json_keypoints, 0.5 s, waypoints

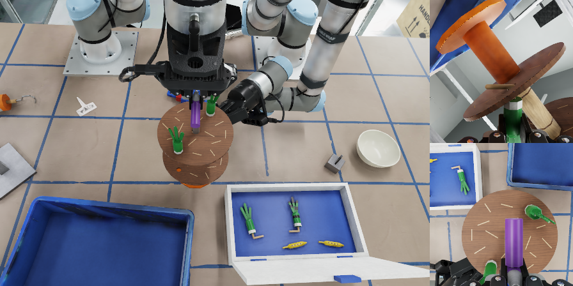R 558 7 408, 0 0 -100, -1 -100 0, 15. L 500 35 233, 71 -70 2, 55 58 60, 18. Camera 878 10 813, -50 6 -86, 2 100 6
{"right": {"points": [557.7, 7.6, 528.1, 558.0, 24.6, 408.0, 557.5, -10.2, 408.1]}, "left": {"points": [414.1, 119.3, 230.6, 510.0, 46.0, 244.5, 489.1, 24.2, 221.7]}}

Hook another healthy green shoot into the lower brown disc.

{"right": {"points": [557.6, 7.6, 528.4, 557.9, 17.2, 408.3, 557.6, -2.8, 408.4]}, "left": {"points": [421.2, 125.7, 234.8, 513.6, 48.8, 240.2, 500.6, 35.2, 233.3]}}
